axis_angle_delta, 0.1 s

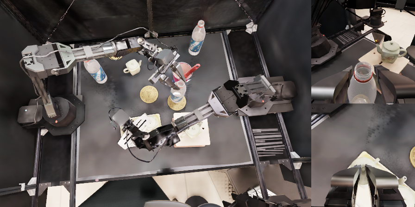R -109 150 136, 45 45 -77, 70 -71 0, 6. L 13 -90 246, -66 -65 -38, -70 72 -2, 35. Camera -273 28 933, 30 -2 -95, -10 -100 -1

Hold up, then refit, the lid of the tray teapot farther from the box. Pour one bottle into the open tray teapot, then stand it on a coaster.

right position: 0.1 0.1 -0.5; rotation: -0.69 -0.64 -0.32 0.2; gripper: 0.0
left position: -0.1 -0.6 -1.8; rotation: 0.00 0.93 0.37 1.2; gripper: 0.0
